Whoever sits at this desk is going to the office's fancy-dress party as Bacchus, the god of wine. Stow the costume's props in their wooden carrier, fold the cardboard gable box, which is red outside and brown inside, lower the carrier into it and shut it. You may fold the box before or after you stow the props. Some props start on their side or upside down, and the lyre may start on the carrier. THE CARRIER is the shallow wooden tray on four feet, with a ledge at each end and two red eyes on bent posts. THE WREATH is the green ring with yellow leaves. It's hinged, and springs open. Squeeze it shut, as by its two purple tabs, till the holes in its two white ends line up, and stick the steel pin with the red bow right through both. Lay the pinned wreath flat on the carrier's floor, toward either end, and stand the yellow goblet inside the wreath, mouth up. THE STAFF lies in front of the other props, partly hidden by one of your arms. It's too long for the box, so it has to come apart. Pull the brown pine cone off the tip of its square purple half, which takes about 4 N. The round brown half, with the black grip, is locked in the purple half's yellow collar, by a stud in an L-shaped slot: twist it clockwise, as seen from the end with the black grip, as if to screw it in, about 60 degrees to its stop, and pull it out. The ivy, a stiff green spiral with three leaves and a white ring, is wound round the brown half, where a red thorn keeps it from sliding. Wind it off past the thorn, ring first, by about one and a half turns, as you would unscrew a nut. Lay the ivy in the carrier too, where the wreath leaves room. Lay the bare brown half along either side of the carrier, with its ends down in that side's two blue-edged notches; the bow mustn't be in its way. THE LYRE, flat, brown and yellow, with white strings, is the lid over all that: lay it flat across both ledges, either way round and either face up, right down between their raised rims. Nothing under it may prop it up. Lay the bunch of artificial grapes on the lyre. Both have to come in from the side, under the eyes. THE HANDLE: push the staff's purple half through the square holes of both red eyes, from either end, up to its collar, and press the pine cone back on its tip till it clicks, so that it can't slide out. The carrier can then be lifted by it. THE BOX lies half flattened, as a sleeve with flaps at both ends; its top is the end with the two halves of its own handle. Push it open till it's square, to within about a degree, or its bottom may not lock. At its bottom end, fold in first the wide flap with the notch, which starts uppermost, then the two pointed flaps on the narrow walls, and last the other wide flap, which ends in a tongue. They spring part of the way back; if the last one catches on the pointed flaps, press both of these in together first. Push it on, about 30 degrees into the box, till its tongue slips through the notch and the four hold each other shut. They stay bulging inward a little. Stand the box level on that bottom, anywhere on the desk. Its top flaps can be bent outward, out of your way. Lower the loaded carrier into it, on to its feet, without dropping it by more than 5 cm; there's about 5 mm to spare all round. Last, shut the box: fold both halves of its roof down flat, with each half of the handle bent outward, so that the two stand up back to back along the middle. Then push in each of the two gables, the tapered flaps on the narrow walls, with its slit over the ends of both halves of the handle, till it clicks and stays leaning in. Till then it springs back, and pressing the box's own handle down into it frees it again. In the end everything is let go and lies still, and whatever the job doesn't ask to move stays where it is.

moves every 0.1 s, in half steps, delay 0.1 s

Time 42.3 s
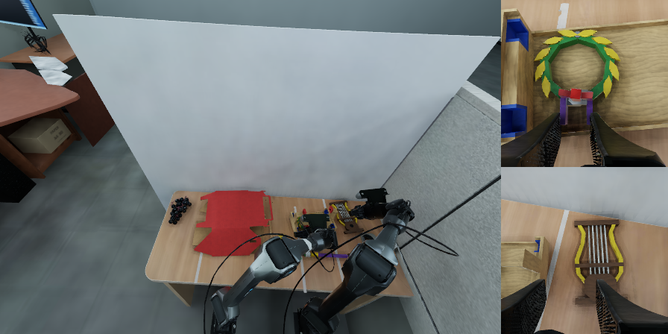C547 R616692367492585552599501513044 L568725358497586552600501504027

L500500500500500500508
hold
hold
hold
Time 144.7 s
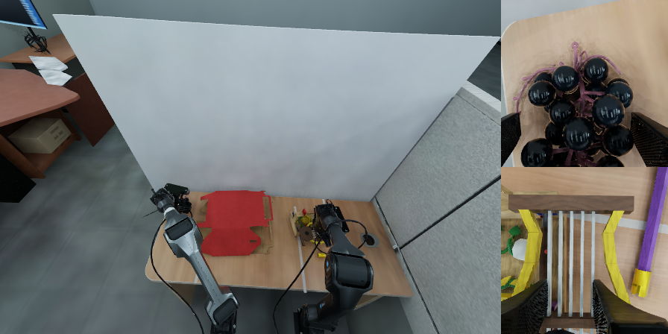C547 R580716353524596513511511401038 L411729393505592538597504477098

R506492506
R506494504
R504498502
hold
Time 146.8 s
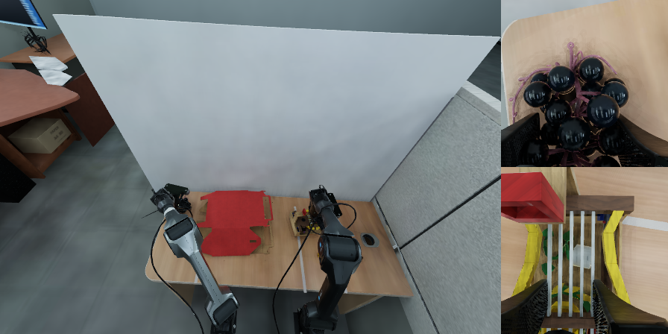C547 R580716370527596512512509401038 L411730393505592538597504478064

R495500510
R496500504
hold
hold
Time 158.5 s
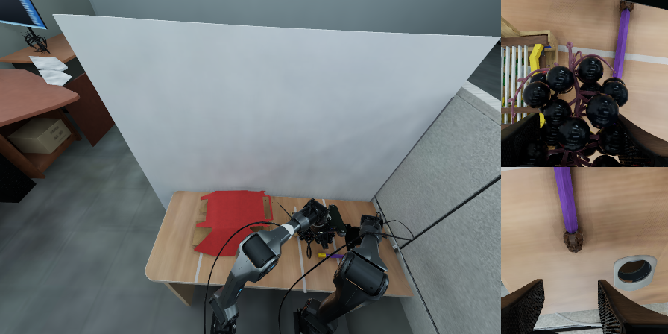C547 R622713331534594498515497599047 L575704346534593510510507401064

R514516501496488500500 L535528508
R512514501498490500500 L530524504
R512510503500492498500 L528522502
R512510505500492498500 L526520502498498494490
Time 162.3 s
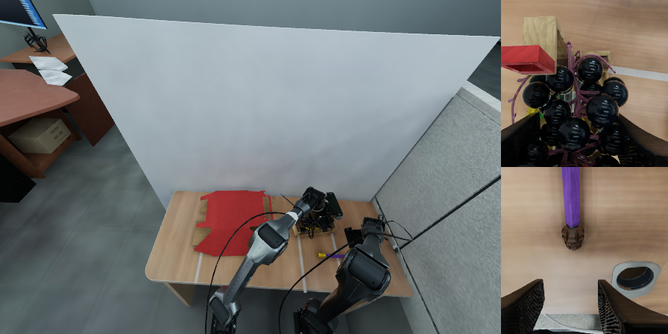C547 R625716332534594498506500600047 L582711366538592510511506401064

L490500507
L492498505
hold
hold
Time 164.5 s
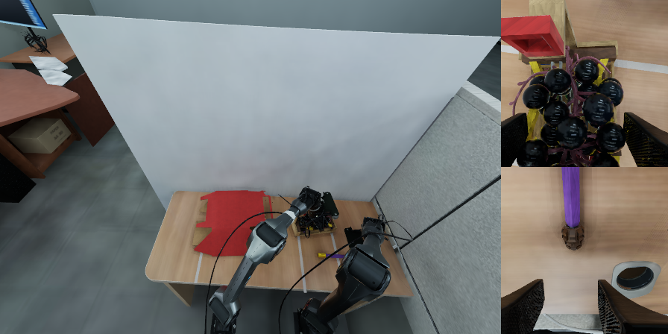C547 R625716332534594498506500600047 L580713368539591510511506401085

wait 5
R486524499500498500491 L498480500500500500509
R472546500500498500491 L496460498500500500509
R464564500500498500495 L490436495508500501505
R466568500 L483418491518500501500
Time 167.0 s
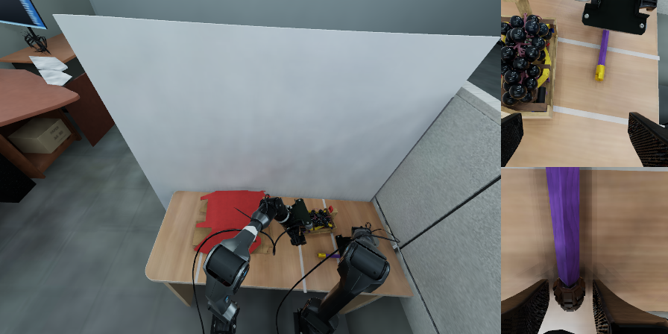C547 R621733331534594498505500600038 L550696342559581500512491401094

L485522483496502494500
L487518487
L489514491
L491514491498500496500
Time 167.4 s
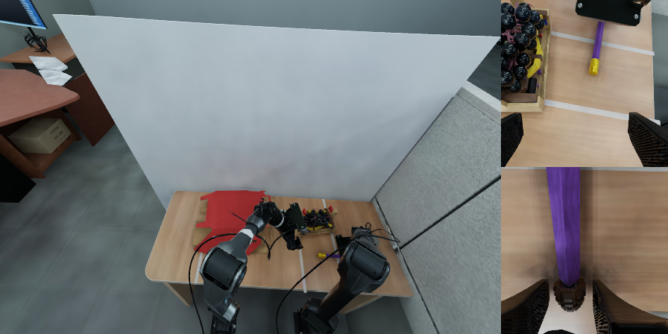C547 R621733331534594498505500600038 L547699340561579498511489401094

L491512491
L491512491
L493510492498500498500
L496508494
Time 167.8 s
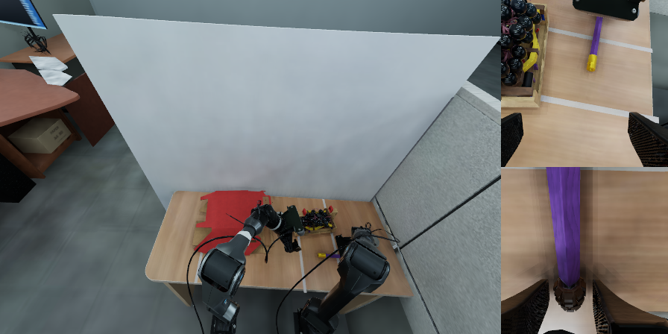C547 R621733331534594498505500600038 L546701338562578498511488401094

L500504496
hold
hold
R500500500500500500461 L500500498498502498460
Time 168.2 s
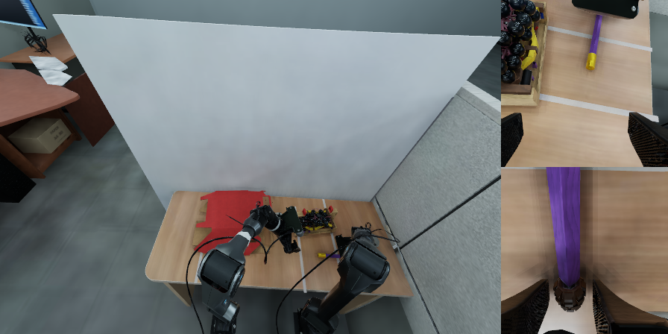C547 R621733331534594498505500600038 L546701338562578498511488401094

R500500500500500500461 L500502498498502498460
R500500500500500500477 L500502498498502500460
R500500500500500500477 L502502498498500500480
R500500500500500500477 L502504498498500500492
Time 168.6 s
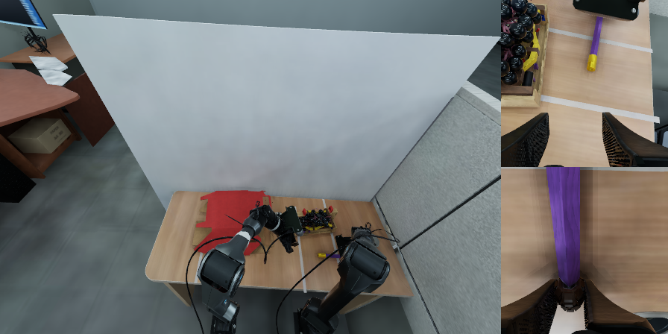C547 R621733331534594498505500600024 L546701339563577498511488401041

hold
hold
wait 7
R500474500
R498448500
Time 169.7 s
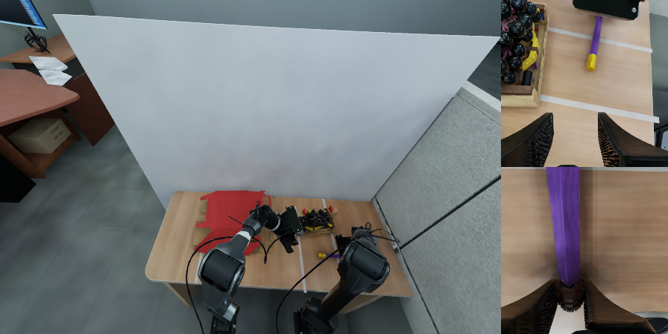C547 R621732332534594498505500600024 L546701339563578498511488401041

R471428514514494495490
R446418528526488492490
R420420539536484492490
R409428542540482491490
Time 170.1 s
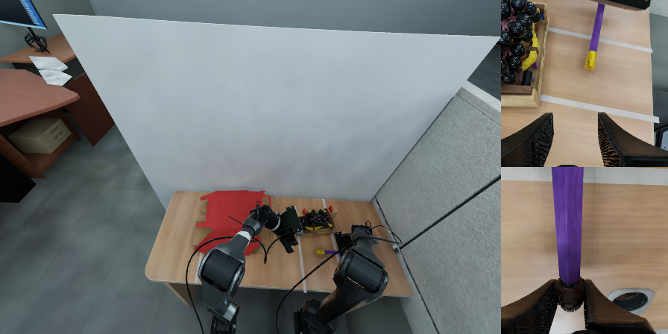C547 R615720334537592509500490600024 L546701339563578498511488401041

R405430548543480491490
R405430548545482491490
R407428548545482491490
R409428548545482491490
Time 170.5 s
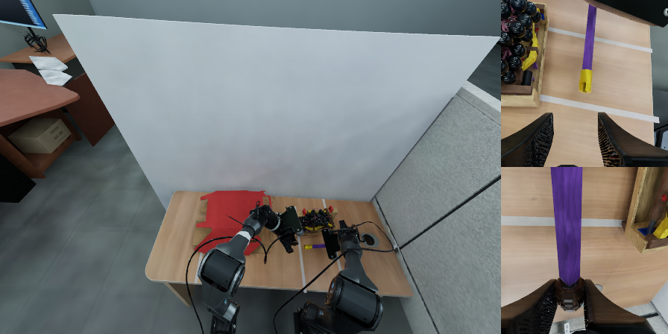C547 R599710341540585534488468594024 L546701339563578498511488401041

R440448534532488494490
R471470520518494497490
R493486509506498500490
R496492506
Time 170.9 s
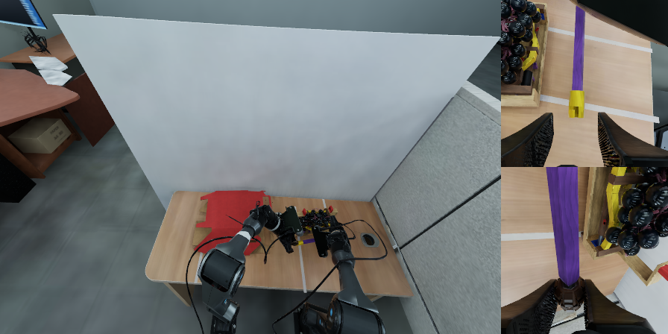C547 R592704344540579546482458589024 L546701339563578498511488401041

R498492504
R498492504
R498492504
R498494504
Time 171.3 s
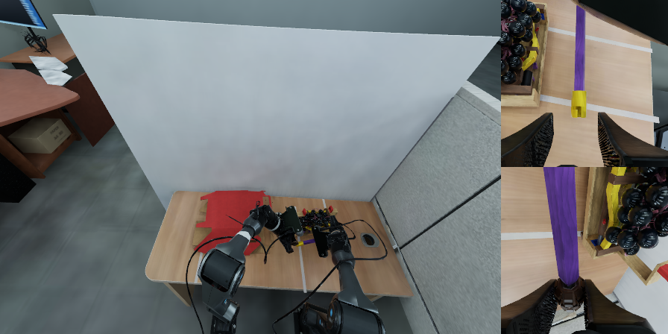C547 R592704344540579546481458589024 L546701339563578498511488401041

R498494504
R500494504
R500496504
hold
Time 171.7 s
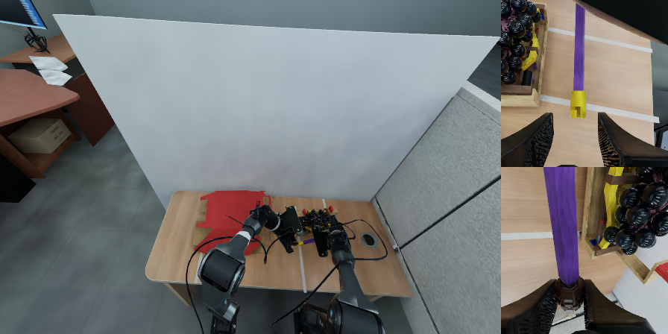C547 R592703345540579547481457588024 L546701339563578498511488401041

hold
hold
L506518500502502498500
L512534499504504494500
L512532499504504494500
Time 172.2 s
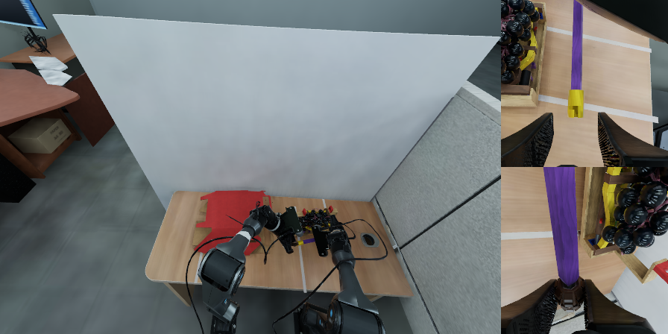C547 R592703345540579547481457588024 L546704338564577496510487401041

L516528501506502496500
L518522501504502496500
L520522499
L516516499
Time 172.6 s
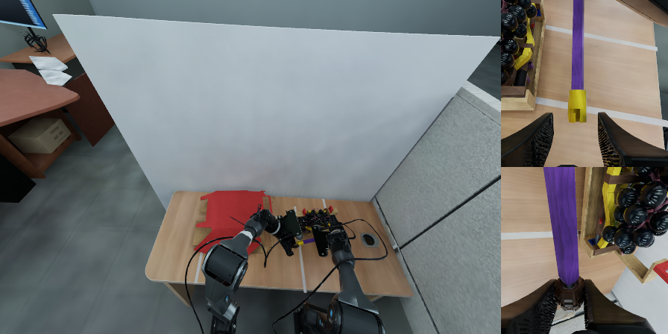C547 R592703345540579547481457588024 L548708338566575498510488401041

L514512499
L514512499
L514512499
L514514497
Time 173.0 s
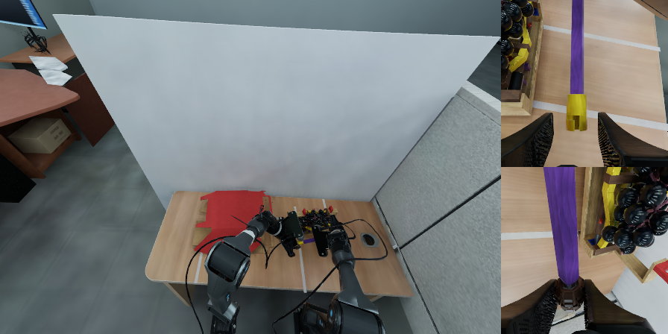C547 R592703345540579547482457588024 L550710339566575498510488401041

L514514497
L512510497
L508504497
L504500498
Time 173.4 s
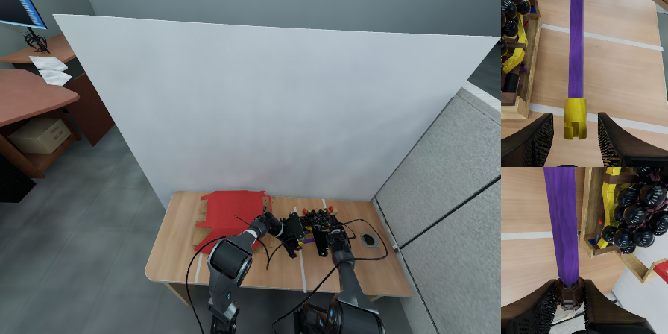C547 R592703345540579547482457588024 L552712338566575498510488401041

hold
hold
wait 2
L502500500502502500460
L502500500502500500460
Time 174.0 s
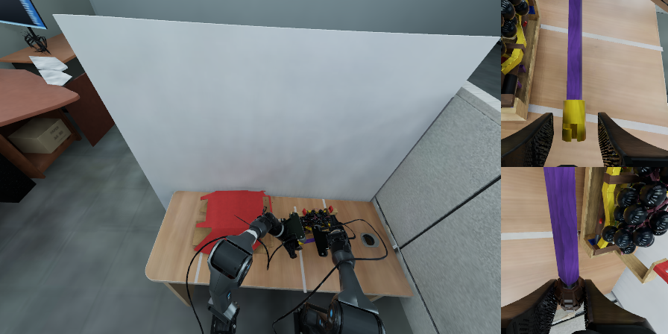C547 R592703345540579547482457588024 L552712338566575498509489401026

L500500500502500500475
L500500500500500500482
L500500500500500500482
L500500500500500500482
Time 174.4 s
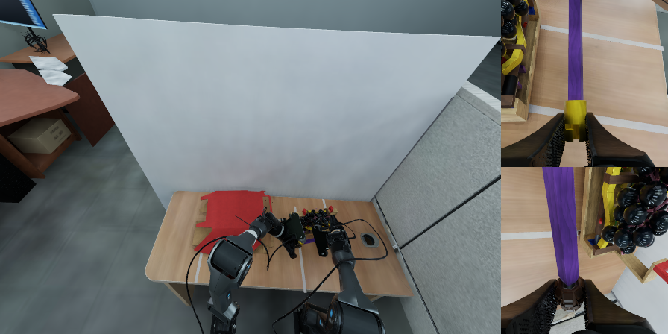C547 R592703345540579547482457588024 L552712338566575498509489401019

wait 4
R506498502
R514496501
R520494503
R524494504
R528494504
R532492504
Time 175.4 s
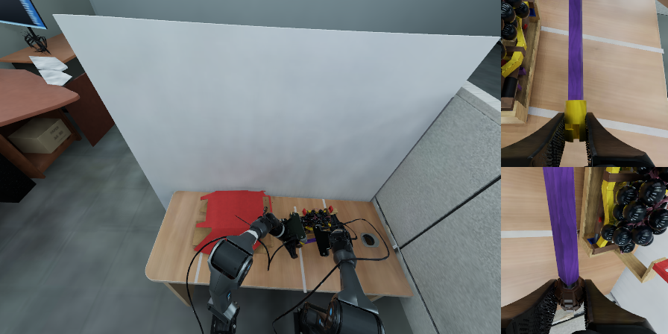C547 R593703345538580547481457588024 L553712338566575498510489401019

R534490504 L496500498
R538488503 L496502498
R542488503502502494490 L494504496
R544486503502502494490 L490506497
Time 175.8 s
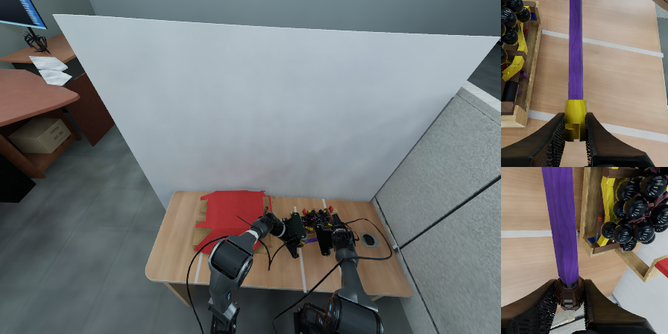C547 R594704345536581547482457588024 L554711338567574499510489401019

R544482505503502492490 L488508497
R530486506504500494490 L490508497
R514496503
R506504500 L504496500
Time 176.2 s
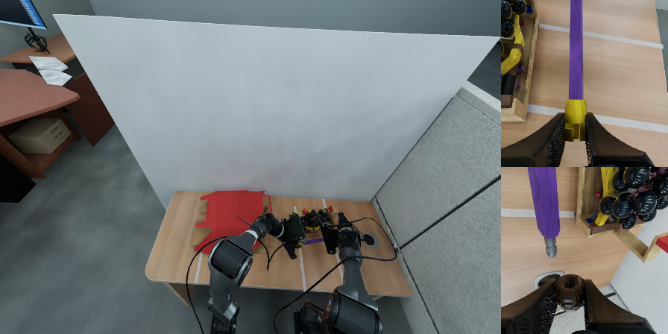C547 R600700346540578548481455587024 L552713338565576498508490401019

R504506498 L504494502
R504506498 L504496502
R504506498 L502496502
R504506498 L502496502
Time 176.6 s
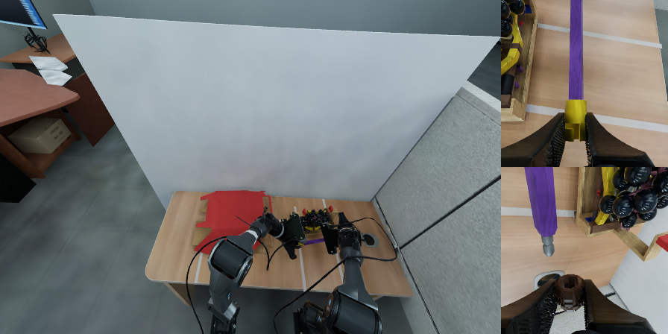C547 R600701346540578548481456588024 L552713338565576497508490401019

L502496502
L502496502
L502496502
L502496502
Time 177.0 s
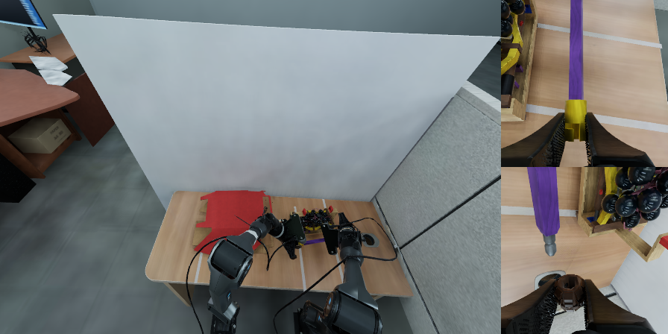C547 R600701346540578548481456588024 L552713338566575497508489401019

L502498502
L502496502
hold
R492496505501508508490 L476482504504500502490
R487494509503516516490 L452464505506500506490
R485490511503522520490 L436456506509500507490
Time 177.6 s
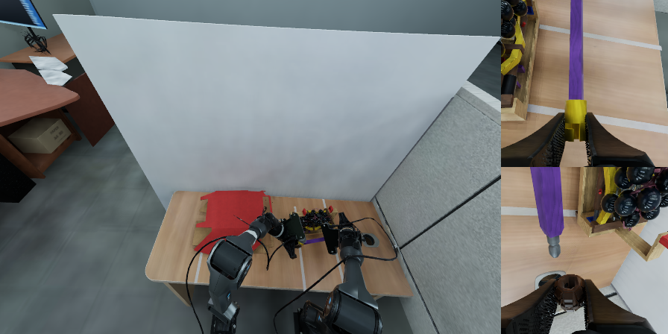C547 R600701347539579547485455588024 L550710338566575499509490401019

R481490509502524524490 L428454503509500511490
R479490509502524524490 L424454505509500511490
R478492507502522524490 L426456505509500511490
R477492510502522524490 L425458511511500511490
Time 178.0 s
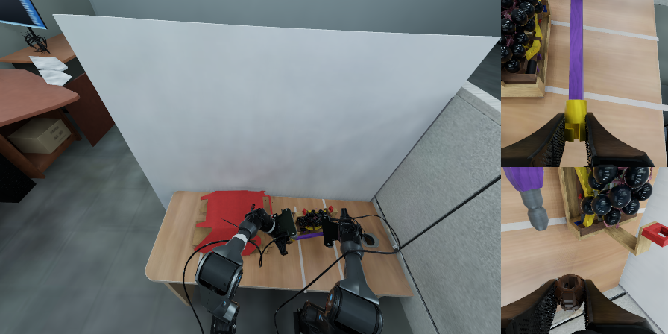C547 R598699349535582545501452588024 L538702339562578502510495401019

R477492510502524526490 L423460517511500513490
R477492510502524524490 L425464521511500513490
R477490510502524526490 L428476535511500513490
R477490510502524526490 L429488549513500515490
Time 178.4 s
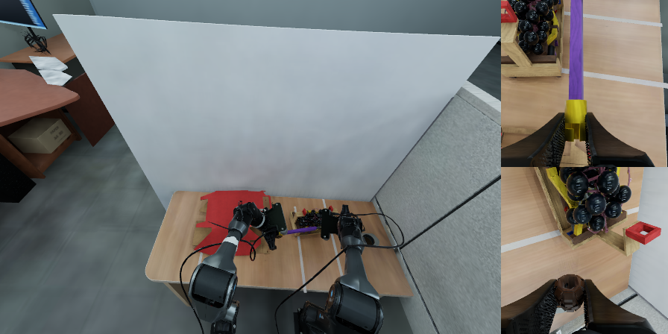C547 R595697351530585542518451585024 L527696343558581507512500401019

R477490510502522524490 L434496555513502515490
R475490510502524526490 L440508562513502515490
R473488512502526530490 L444518568511502515490
R476490508502522524490 L459518553509502511490
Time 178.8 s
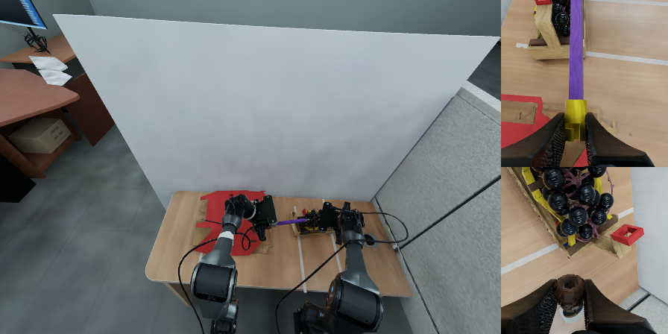C547 R592695354524588541536453580024 L518695353553584513512507401019

R475488510502524526490 L464520555509502511490
R473488510502526528490 L466520560509500513490
R476492508499520522490 L473516550509500511490
R475490510502522524490 L494512534507500508490
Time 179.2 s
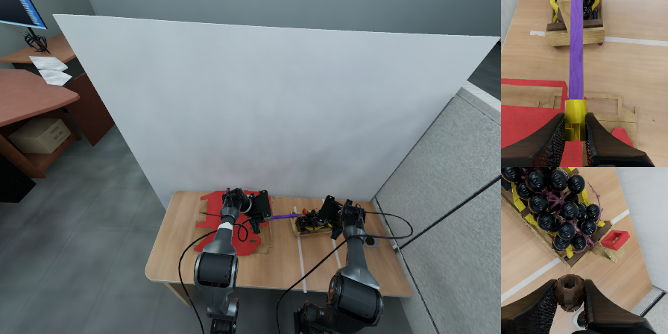C547 R590693356518590540552457573024 L513697360549586514511510401019

R473488512502526528490 L514510523504500506490
R469484514502530534490 L511508517
R467482516504532536490 L507506512
R467484514502530534490 L501506510
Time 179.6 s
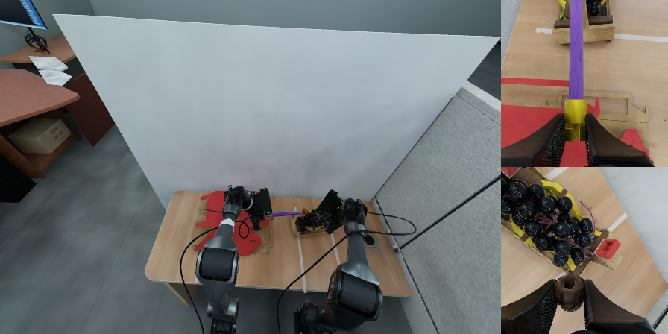C547 R586691359510591540568464564024 L515697362548587515511511401019

R471486512502528530490 L499506510
R475488510502522526490 L499506508
R482492503499514516490 L499506508
R482492503499512516490 L498504506
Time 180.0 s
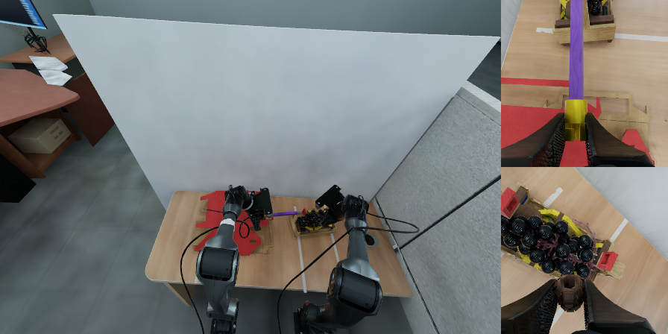C547 R583689362503591542580473553024 L515698363547587516511512401019

R484492503499514516490 L500502504
R482490505501516518490
R482490505501518518490
R486492501501512514490
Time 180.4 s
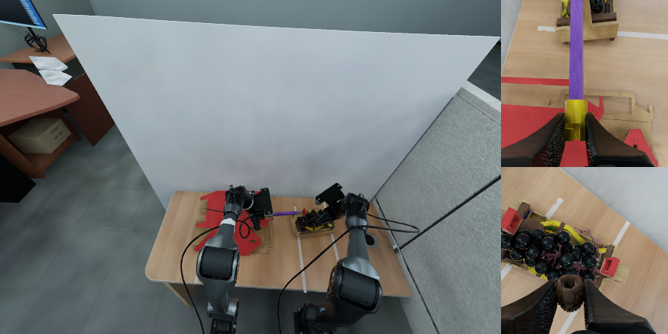C547 R581688363499590543586479546024 L515698363546587516511512401019

R490496499499506508490
R494498496
R496498496
R496498496
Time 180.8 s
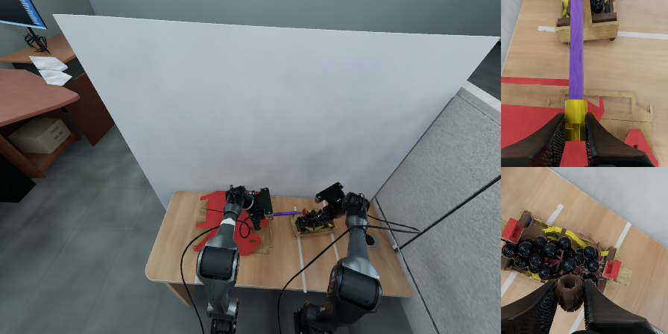C547 R581688363498590543588481544024 L515698363546587516511513401019

R496496496
R496498496
hold
hold
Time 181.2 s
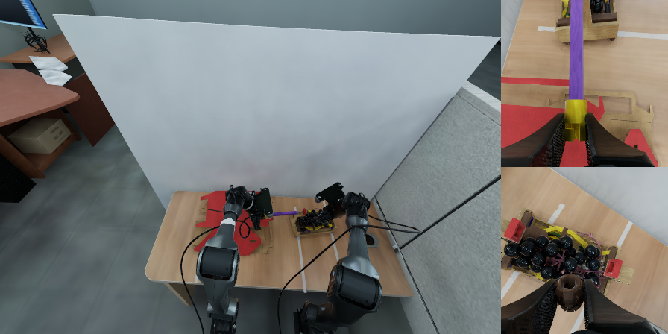C547 R580688363498591542588482544024 L515698363546587516511513401019

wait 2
L504504500498500498490
L508506501496500496490
L512508501494500494490
L516506501494500494490
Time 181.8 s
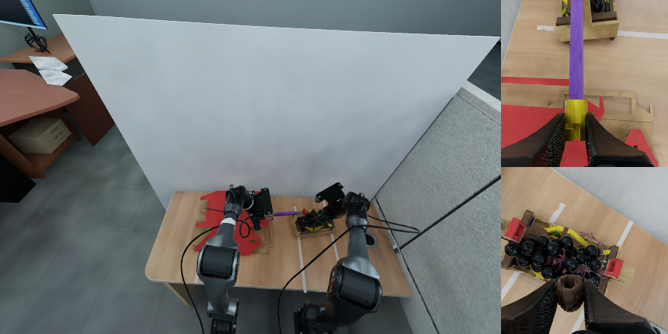C547 R580688363498591542588482544024 L515699364547587515511511401019

L514502499496500494490
L510498497
L506498498
L506498498
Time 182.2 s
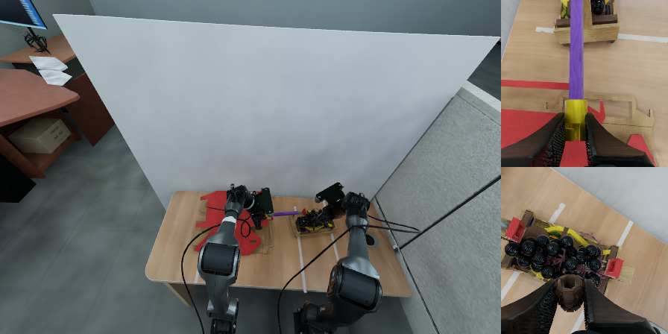C547 R580688363498591542588482544024 L516700364548587514511510401019

L506498498
L504498496
L504498498
hold
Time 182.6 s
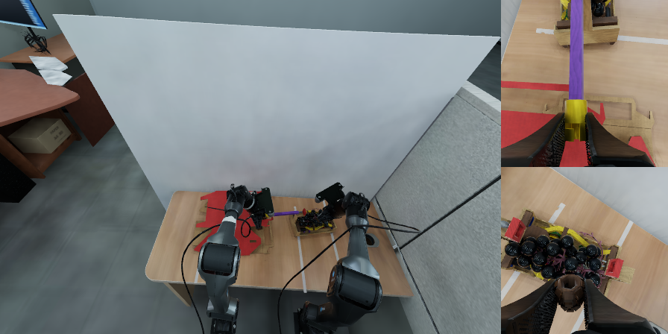C547 R580688363498591542588482544024 L517699364548586514512510401019

hold
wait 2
L504500500
L510500499
L514500499
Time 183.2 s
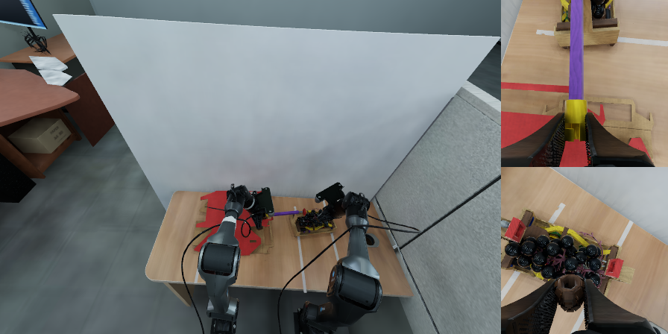C547 R580688363498591542588482544024 L517699364549586514511509401019

L516500499498500500490
L516500499
L516500501
L512502499
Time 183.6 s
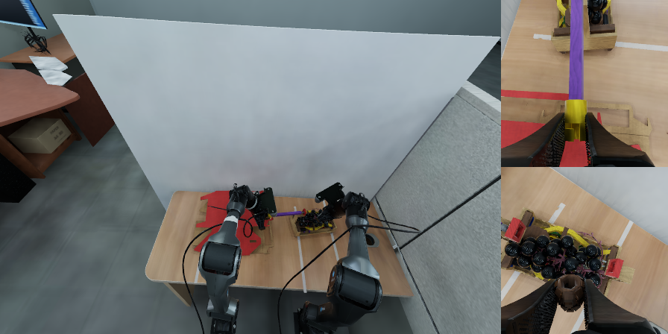C547 R580688363498591542588482544024 L520699363549586513511508401019

L506502500
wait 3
L502504502
L504508502
L502506502
